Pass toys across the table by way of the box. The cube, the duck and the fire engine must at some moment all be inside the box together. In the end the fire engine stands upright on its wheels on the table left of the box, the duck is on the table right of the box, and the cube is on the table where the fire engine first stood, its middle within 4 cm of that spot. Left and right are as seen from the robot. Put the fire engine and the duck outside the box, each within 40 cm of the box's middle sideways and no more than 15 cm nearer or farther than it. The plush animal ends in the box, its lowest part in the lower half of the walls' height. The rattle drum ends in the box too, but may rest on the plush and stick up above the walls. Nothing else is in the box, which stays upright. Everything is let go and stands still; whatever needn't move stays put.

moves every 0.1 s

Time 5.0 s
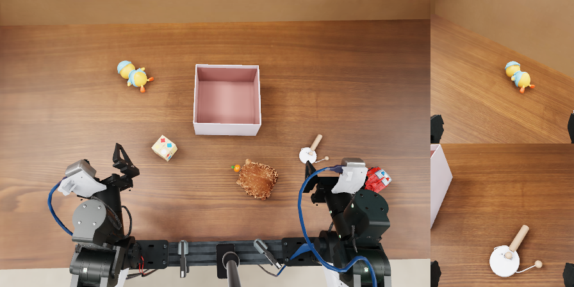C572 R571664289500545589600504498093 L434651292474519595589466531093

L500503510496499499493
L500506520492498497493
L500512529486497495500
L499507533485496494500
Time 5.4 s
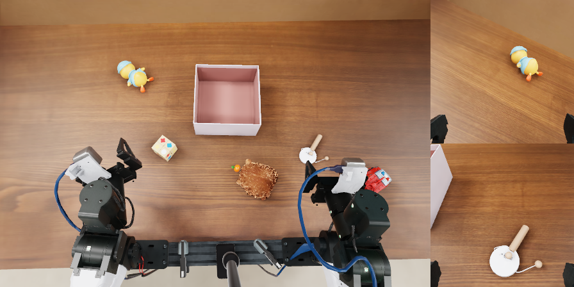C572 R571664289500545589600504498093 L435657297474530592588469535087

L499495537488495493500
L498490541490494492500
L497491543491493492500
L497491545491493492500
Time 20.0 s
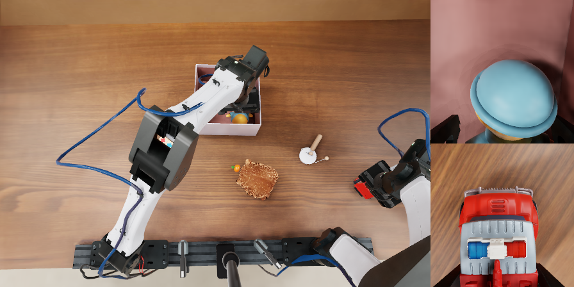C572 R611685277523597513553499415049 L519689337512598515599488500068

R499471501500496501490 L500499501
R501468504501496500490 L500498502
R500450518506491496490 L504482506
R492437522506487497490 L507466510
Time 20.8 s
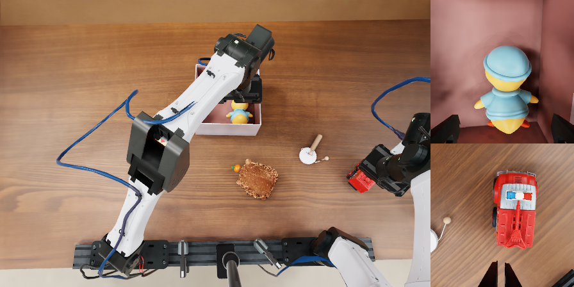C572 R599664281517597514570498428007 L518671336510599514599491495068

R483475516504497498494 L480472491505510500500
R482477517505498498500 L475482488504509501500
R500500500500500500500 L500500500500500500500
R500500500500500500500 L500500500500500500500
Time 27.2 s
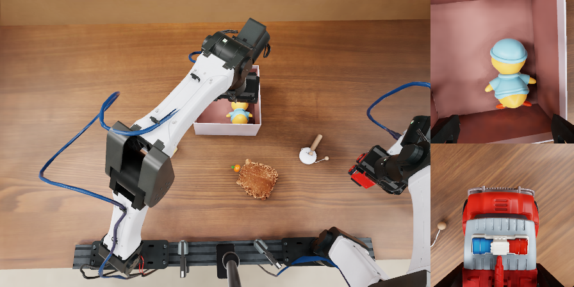C572 R601669283515598515574499433048 L515661333514597520599489487068

R481464518505493497490
R480464520506495497490
R475466519505496497490
R471467521505496497490
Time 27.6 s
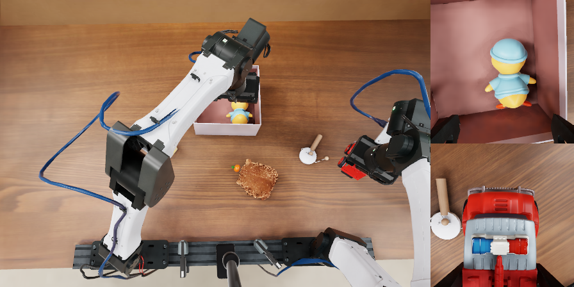C572 R591662288513598517582500443048 L515661333514597520599489487068

R470469522505497497490
R469474522504497497490
R469477521503497498490
R468479521504498498490
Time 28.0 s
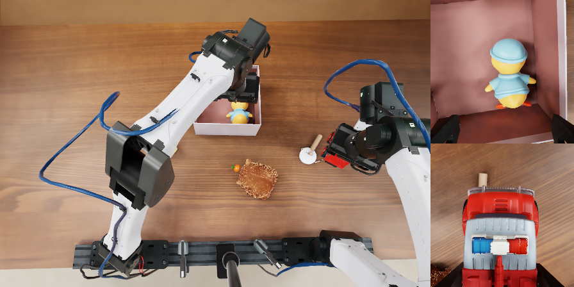C572 R577657295511597520588500452048 L515661333514597520599489487068

R468480521504498498490
R467482522504497498490
R467483522504497498490
R466484522504497498490 L489498495501503501512
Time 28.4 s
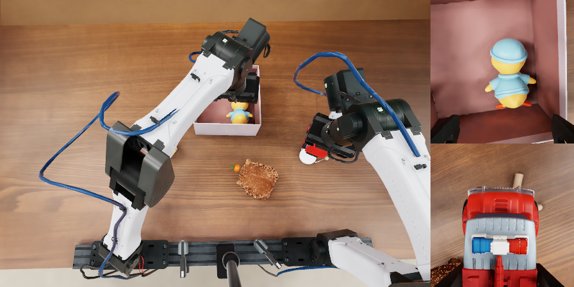C572 R565655301509597521592500460048 L515662333513597520599489487071

R466485522504497498490 L479495489502505501512
R466486522504497498490 L469490482503508501506
R466486522504496498490 L463478483506509499500
R465486522504496499490 L461476483508511499500
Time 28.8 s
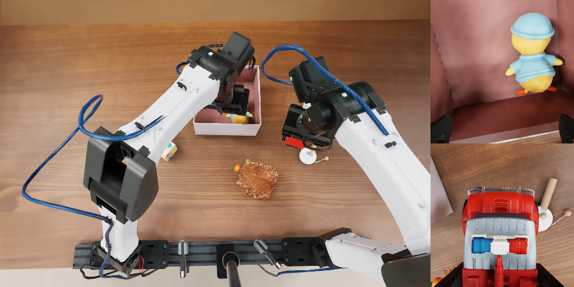C572 R552655307508597521595499467048 L505664327512598519598492482079

R465486522505496499490 L462481482507512499500
R464486522504496499490 L463488480506513500500
R464486523504495499490 L463491480505513500500
R463486523504495499490 L464492480505513500500
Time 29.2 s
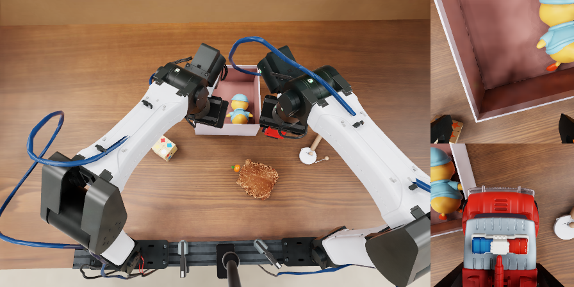C572 R539655313506597522597499475048 L492664320512597521596494473079

R464487522504495499490 L465492480506513500500
R463487522504494499490 L465494480506513499500
R463487522504494499490 L466495480506514499500
R463487522504494499490 L466498480505514499500
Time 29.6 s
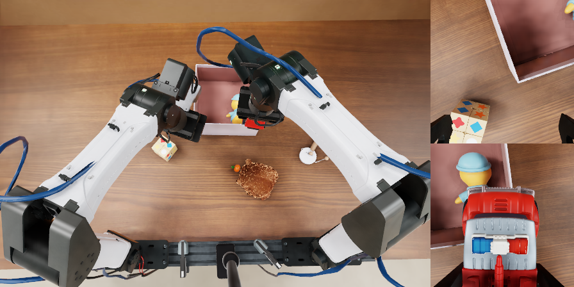C572 R526655319504597522599499483048 L479665313513596524593496464079

R462487522504494499490 L468501480505514499500
R462487522505494499490 L470505481506514499500
R464488521505493499490 L473507482506514499500
R476488515504495499490 L483504487504512499500
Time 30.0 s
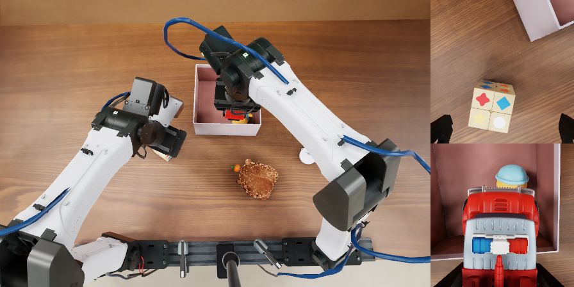C572 R514655325503597523600500491048 L468669307515596525589498455079

R482488513504496499490 L488504491504511499500
R484487512504496499490 L491505494505510498500
R487487510504497499490 L493502494504508498500
R488489508503497499490 L496500496503507498500
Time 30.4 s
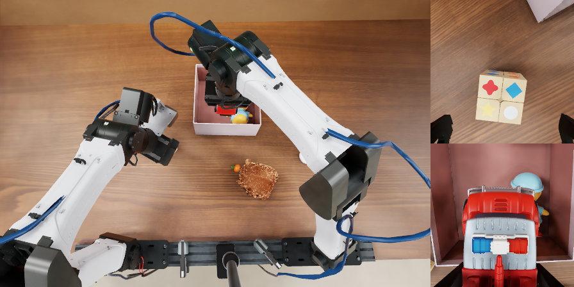C572 R509654328502597524600500493048 L465673304516595526587499450079

R490489507503497499490 L498500498503506498500
R488489508504496499490 L497502498503506498500
R488490507504496499490 L497503498503505498500
R491490506503496499490 L499499500504505498500
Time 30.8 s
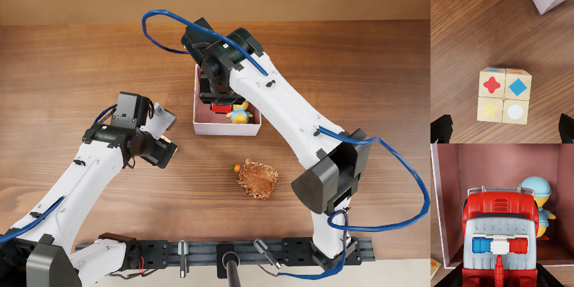C572 R506654329502597524600500495048 L463676303517595526584499446079

R492490506503497499490 L500499500504504498500
R492490506503497499490 L501499500504504498500
R491490506503497500490 L500500500503504498500
R491490505503497499490 L501501500502504498500
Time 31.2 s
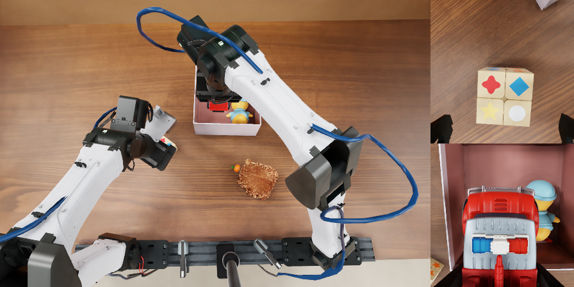C572 R504654331501597524600500496048 L463678303518595526583500445079

R490490505503497499490 L501501501503504498500
R492490504503497500490 L501500500502503498500
R495491503503497500490 L501499500501502498500
R498490503503498500490 L502496501501502498500
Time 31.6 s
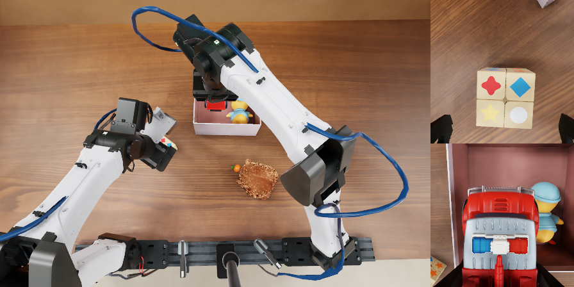C572 R502654331501597524600499498048 L462679303518594527582500443079

R498490503503498500490 L502496501502502498500
R498490503503498500490 L502496501502502498500
R498490503503499500490 L502496501501502498500
R498492502 L501496501
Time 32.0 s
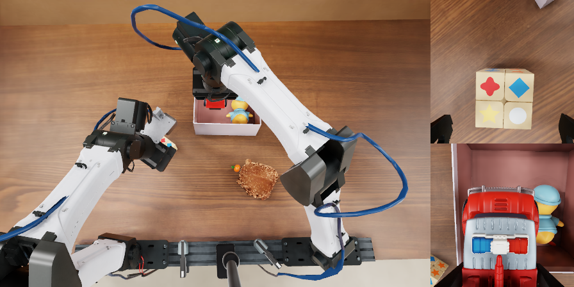C572 R502652332500597525600500499048 L463679303519594527582500443079

R499495501 L501496501
L501496501
L501497501
L500497501
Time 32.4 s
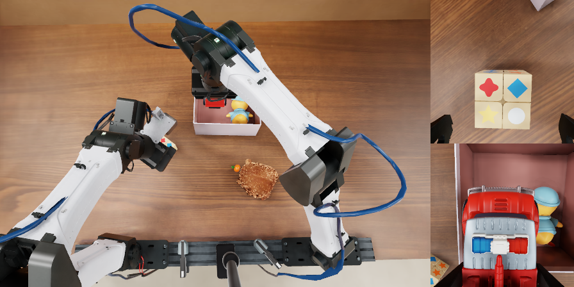C572 R502652332501597526600500499048 L463678303521594528581499442079

L500498501
hold
L500498501
L500498501
L500498502
L500499502
L500499502
L500499502
L500499502
R499512499 L500499502
R499525499 L500499502
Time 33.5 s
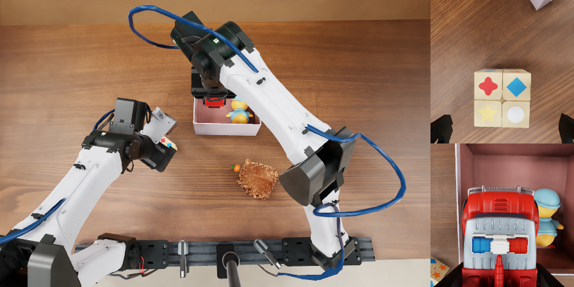C572 R501654333501596527600500499048 L463678303521594527581499442079

R501537497 L500499502
R504536494
R504530494
R504525494
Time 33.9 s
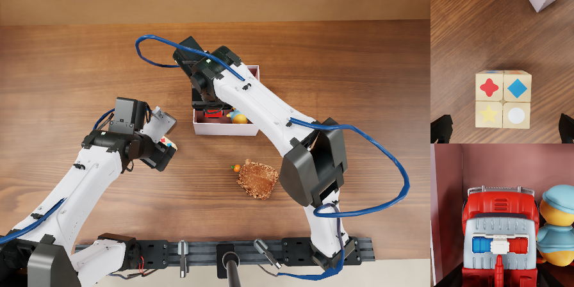C572 R501671332503597524600497499048 L463678303521594528581499442079

R504523492 L502505505501501499500
R504523491 L504509510501502499500
R504521490 L503519508
R503518490 L502528502498503500500
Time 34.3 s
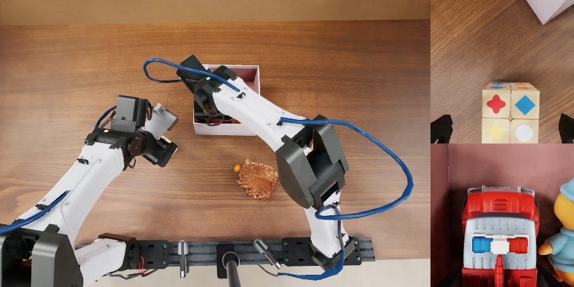C572 R501682331502597524600497500048 L464679307521593531581501441079

R503506493502502501490 L501529496498502500500
R503500495502502501490 L500532488495502500500
R503500495 L499528484493502500500
R503500495 L499522485494502500500
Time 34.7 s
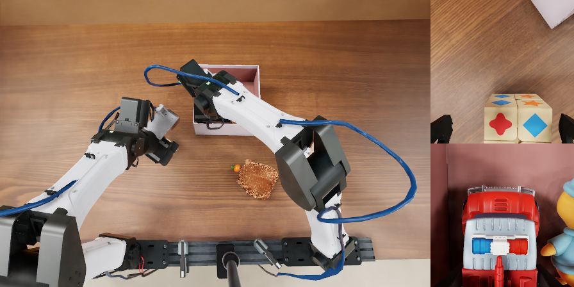C572 R501683330502596526600497500048 L464683309522592533581502441079

R503500495 L499517486495501500500
R503500495 L500516486495501500500
R503500496 L500516486495501500500
R502500496 L500516486495501500500
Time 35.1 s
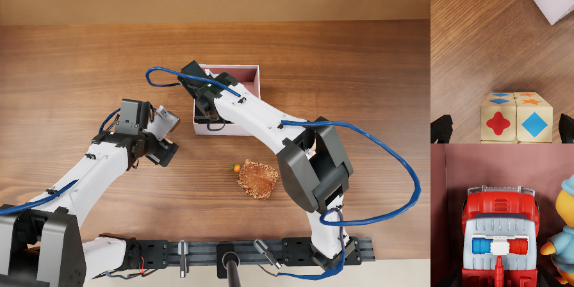C572 R501683330502596527600499498048 L464685308522592532580501440079

R502500497499500500520 L500513489496501500500
R501501498499500500520 L500508494
R501500498499499500517 L500504498499501500460
R500500498 L500502499499500500460
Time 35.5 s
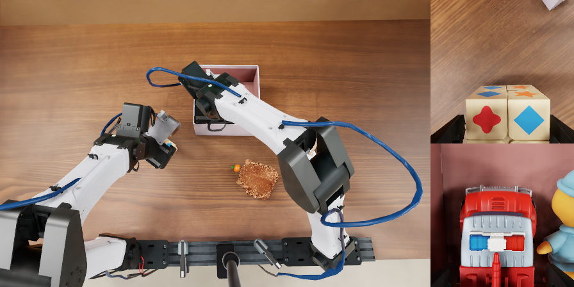C572 R502683330502596527600498498066 L464688306523593529580499440060

R497486502 L500501499500500500460
R494472505 L499501500500500500460
R491470509 L499501500500500500460
R489464514504501504500 L500501499500500500460
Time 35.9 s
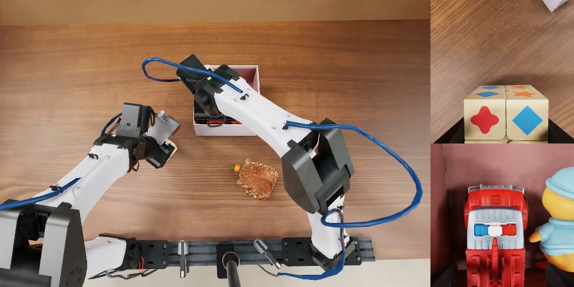C572 R502677329504597525600497498066 L464688306523593529580499440049

R495461509503502503500
R497454509503504503500
R495462510504504504500
R506465510506507504500 L500485502499497501490
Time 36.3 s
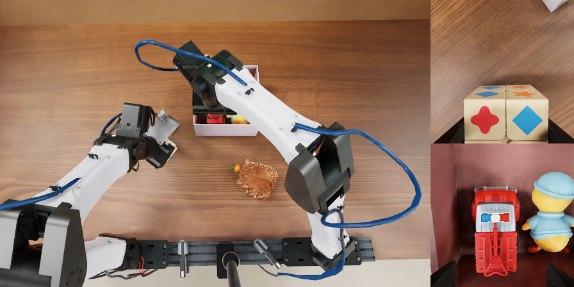C572 R502667329504597524600496497066 L464688306523593529580499440049

R520468505505510503500 L501469504499495501490
R527469504505511503500 L503454510501492500490
R531474504506511502500 L505442521507489500490
R533483504504510500500 L508434527510488500490
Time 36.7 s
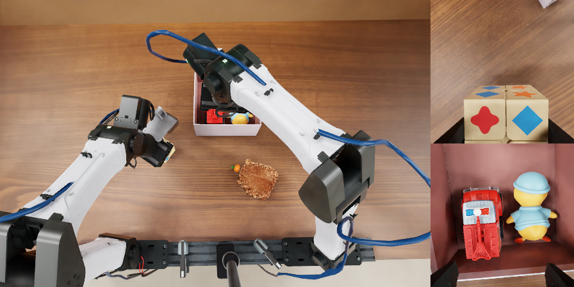C572 R509660327504596526599499489066 L464680304520595523583495445049

R524491504503508499500 L507448522509490500490
R524493505503508500500 L509451523508489500490
R526493504504509500500 L512450523507488500490
R530491506505509500500 L516444527507487500490
